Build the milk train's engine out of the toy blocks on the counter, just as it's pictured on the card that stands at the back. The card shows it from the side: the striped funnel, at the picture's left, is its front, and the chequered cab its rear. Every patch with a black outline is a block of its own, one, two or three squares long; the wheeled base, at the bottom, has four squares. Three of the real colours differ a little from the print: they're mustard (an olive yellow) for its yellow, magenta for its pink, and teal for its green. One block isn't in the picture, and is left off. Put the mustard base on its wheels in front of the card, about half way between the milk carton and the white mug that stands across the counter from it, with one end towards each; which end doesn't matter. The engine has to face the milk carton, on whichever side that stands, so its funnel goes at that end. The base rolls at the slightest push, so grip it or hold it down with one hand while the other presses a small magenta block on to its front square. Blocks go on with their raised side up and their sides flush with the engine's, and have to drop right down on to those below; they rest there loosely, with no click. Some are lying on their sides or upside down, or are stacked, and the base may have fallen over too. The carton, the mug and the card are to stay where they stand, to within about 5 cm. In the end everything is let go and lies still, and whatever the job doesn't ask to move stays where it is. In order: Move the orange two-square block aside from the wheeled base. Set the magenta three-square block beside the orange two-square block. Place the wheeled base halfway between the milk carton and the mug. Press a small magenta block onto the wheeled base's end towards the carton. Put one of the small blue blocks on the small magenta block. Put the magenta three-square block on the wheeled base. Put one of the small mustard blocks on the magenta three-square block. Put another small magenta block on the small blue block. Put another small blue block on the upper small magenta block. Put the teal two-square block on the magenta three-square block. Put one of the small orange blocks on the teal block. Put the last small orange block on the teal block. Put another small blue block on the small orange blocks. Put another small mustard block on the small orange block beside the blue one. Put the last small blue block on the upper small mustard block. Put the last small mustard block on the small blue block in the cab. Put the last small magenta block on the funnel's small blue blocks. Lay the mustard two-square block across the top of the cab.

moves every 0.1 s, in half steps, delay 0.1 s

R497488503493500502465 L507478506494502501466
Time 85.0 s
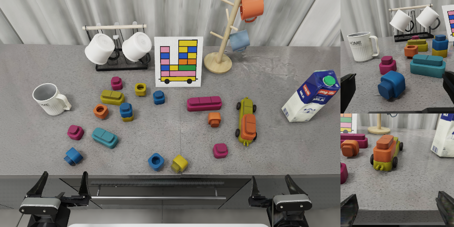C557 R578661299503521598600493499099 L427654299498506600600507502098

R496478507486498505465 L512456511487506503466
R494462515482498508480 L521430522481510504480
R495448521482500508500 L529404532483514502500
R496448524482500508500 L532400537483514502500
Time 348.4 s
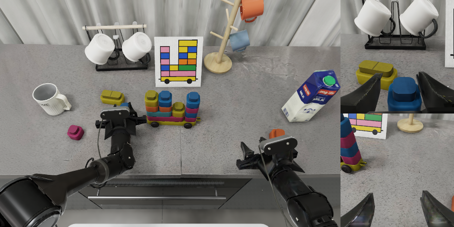C557 R562643320483545588598497521059 L460656360486518597599499515039

L504510515
L504502507
L505498503
L502498500500502500492
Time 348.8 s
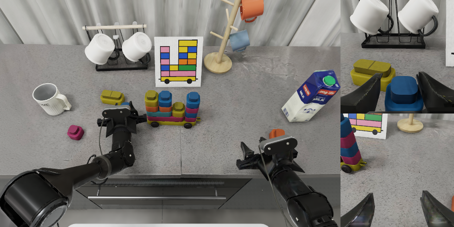C557 R562643320483545588598497521059 L460657362487518597599499514039

L502500500500500500492
hold
hold
hold
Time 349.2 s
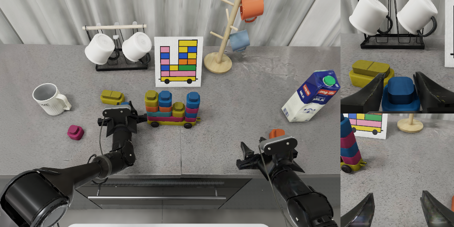C557 R562643320483545588598497521059 L461657362487518598599499513032

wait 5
L498500500498500500469
L498500500498500500469
L500500500500500500476
L500500500500500500476
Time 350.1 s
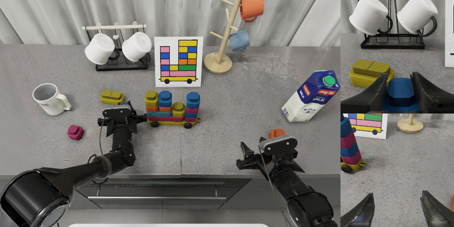C557 R562643320483545588598497521059 L461657362487518598599499514025

L500500500498500500476
hold
hold
L500494498
L500488498
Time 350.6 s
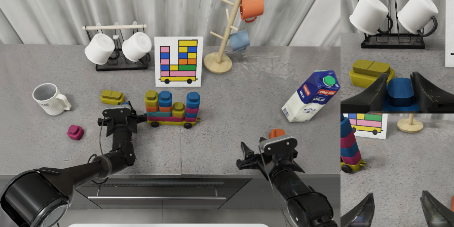C557 R562643320483545588598497521059 L461657363487518597599499514025

L500482498
L502476500
L502468500
L501460502
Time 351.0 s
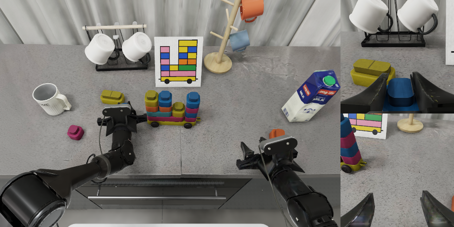C557 R562643320483545588598497521059 L460657362487521597599500514025

L501456502507502498490
L501454502507502498490
L501456502507500498490
L501458504507500498490
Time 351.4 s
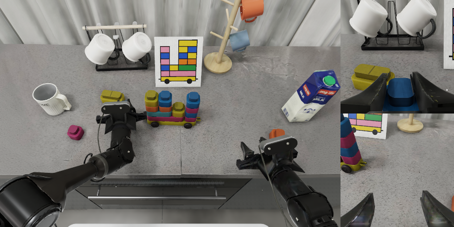C557 R562643320483545588598497521059 L461652362487520597599500513025

L505450495507500498490
L512440486507502498490
L523426456510504500490
L538420429512508501490
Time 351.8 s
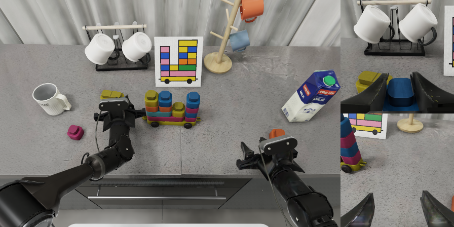C557 R562643320483545588598497521059 L461646360487519597599499514025

L547414409512510503490
L545414402511510505490
L551410408509512504490
L560408416505514505490
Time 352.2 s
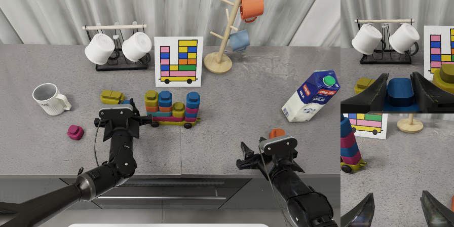C557 R562643320483545588598497521059 L469631345492513599600498508025

L578412449501516504490
L592416477497520503490
L573454503497518503490
L554490515497514505490
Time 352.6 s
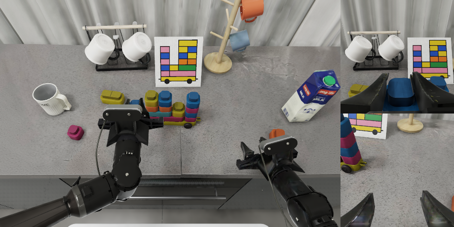C557 R562643320483545588598497521059 L478617338497515599600496503025

L545516519498514508490
L542520521499514506490
L540516520501514506490
L538512520501514504490
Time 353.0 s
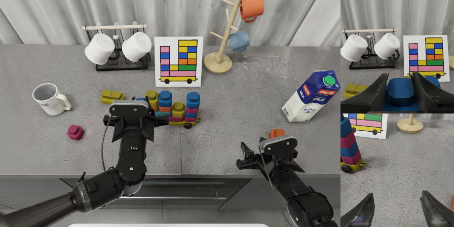C557 R562643320483545588598497521059 L481620340498518598600498502025

L537510517503514503490
L537508517503514503490
L536504513504512501490
L533500510505512503490
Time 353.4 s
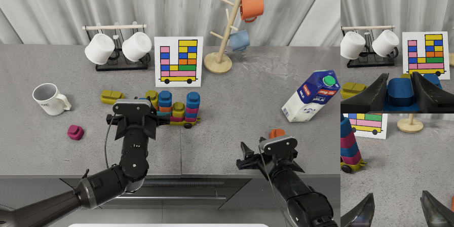C557 R562643320483545588598497521059 L482623342498520598600498502025

L531494508505512503490
L529492507505512503490
L529492507505512503490
L529494507505512503490
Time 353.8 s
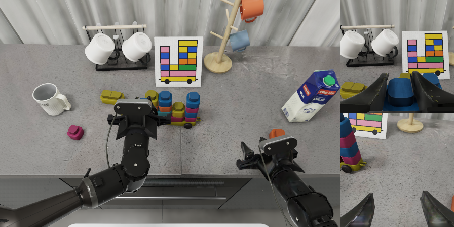C557 R562643320483545588598497521059 L483623342499519598600498501025

L524496504503512503490
L516496502504508501490
L508496502
hold
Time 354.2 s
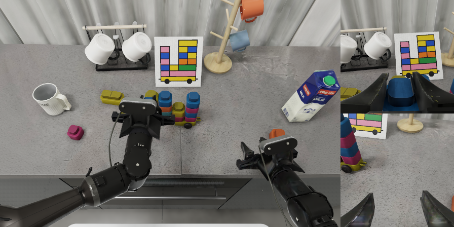C557 R562643320483545588598497521059 L486622343504517598600500496025

hold
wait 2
L499502520
L502502542498498500490
L503500556
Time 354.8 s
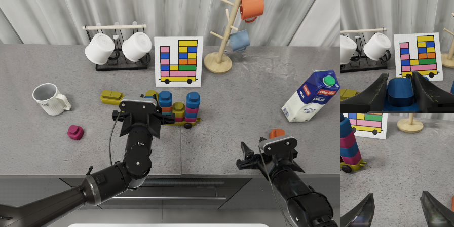C557 R562643320483545588598497521059 L486623346503517598600499497025

L503498554
L502498535
L501496529
L500494527502500500490
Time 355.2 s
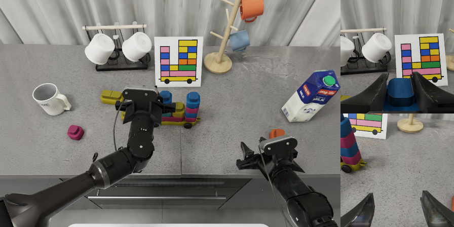C557 R562643320483545588598497521059 L486624354503518598600499497025

L497492528
L498492518
L497490514
L497490512
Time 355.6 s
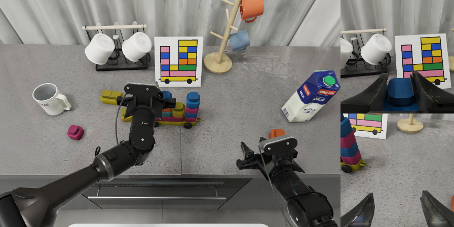C557 R562643320483545588598497521059 L486625358503518598600500497025

L497490514500498498490
L495488511
L495494503
L493500496503500497490
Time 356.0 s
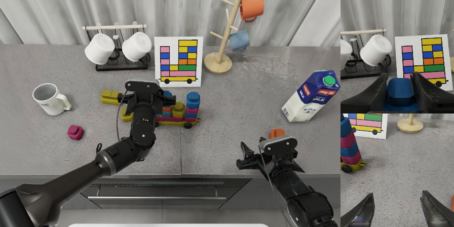C557 R562643320483545588598497521059 L486625360502518598600500498025

L493500494
L493498494
L493494494
L493494494
